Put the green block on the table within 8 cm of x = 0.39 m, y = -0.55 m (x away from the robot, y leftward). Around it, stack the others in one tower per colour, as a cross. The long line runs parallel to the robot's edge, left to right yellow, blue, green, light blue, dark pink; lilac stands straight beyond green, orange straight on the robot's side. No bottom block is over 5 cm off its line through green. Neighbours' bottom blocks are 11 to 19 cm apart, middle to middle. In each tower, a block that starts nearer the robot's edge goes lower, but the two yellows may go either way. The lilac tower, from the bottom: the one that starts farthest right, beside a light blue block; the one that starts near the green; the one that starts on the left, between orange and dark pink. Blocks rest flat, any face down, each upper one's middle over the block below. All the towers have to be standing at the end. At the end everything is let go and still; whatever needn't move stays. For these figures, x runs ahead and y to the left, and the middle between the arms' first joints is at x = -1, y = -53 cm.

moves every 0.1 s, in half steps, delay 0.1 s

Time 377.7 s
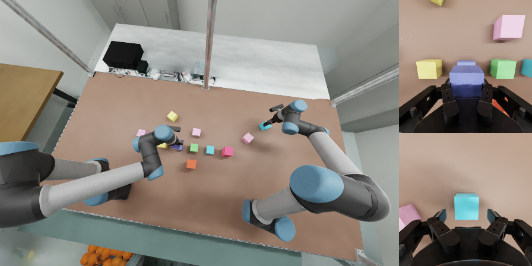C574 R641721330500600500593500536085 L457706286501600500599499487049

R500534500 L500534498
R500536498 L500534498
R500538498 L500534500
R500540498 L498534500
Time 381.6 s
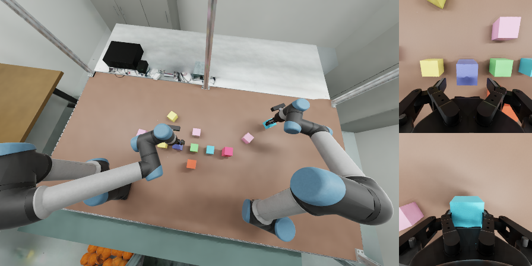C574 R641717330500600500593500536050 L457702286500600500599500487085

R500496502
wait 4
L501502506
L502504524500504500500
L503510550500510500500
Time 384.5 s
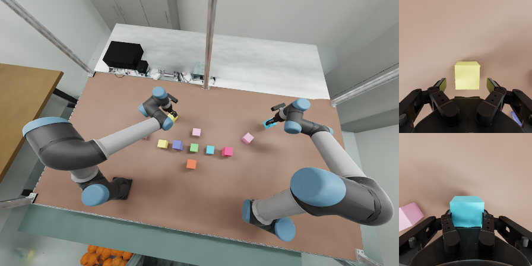C574 R641716330500600500593500536050 L441721351500600500581500442085

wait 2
R492498499
R470494501500504500490
R437490501500508500490
R404486497498510500490
R375482492498512500490
R351476485498514500490
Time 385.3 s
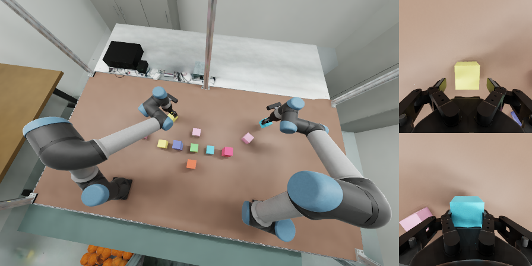C574 R626714330500600500595500531050 L441721351500600500581500442085

R331474476500518500490
R317472464500518500490
R306472450500520500490
R303470436498520500490
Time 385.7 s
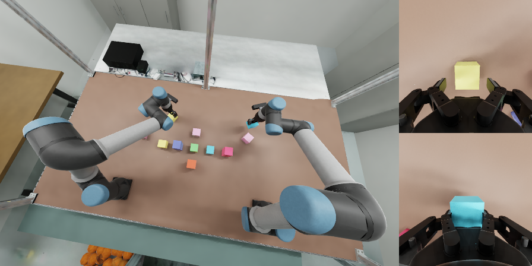C574 R593708325500600501598500520050 L441721351500600500581500442085

R305470422498522500490
R311470411498522500490
R319472401500522500490
R332474394500520500490
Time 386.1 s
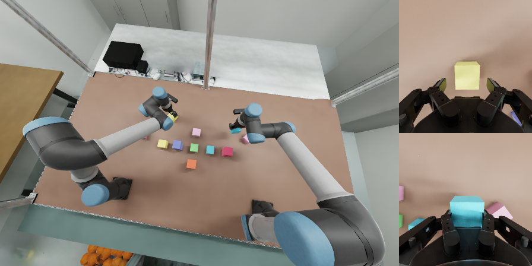C574 R558702310500600500600500506050 L441721351500600500581500442085

R348476390500520500490
R366480390498518500490
R385482395498516500490
R405486405498514500490
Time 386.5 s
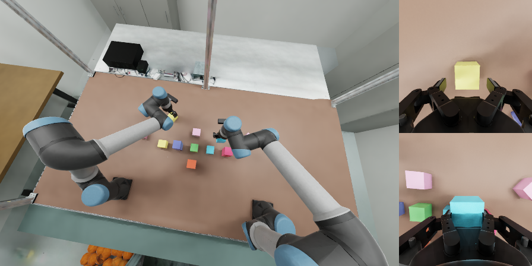C574 R533697291499600501600501494050 L441721351500600500581500442085

R426488420500512500490
R448492438498508498490
R468498461
R486502480
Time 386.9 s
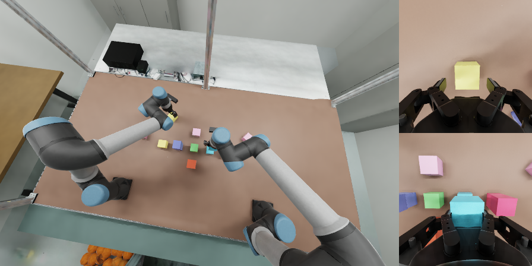C574 R522695279500600500599500488050 L441721351500600500581500442085

R497502494
R501502496
R502504498
R502504498
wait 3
R500514498500502500490 L500504498
R500526500 L500506498
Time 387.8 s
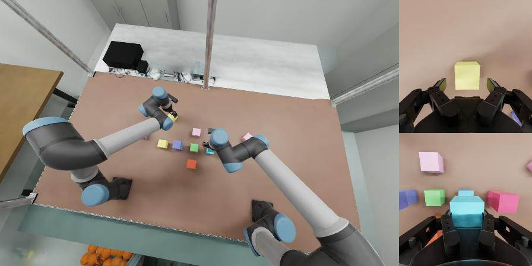C574 R521696278500600500599500488050 L441721351500600500581500442085

R500534500 L502508500
R500534500 L502508500
R500534500 L502508500
R500534500 L502508500
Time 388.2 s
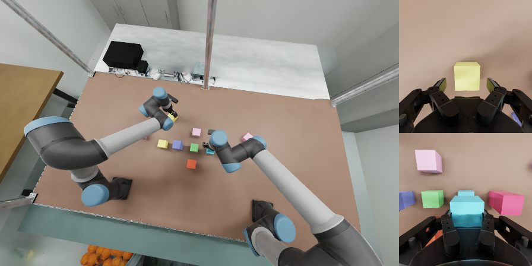C574 R521701278500600500599500488050 L441723351500600500581500442085

R500536500 L502508498
R500536500 L502508498
R500534500 L502508498
R500532500 L502518500
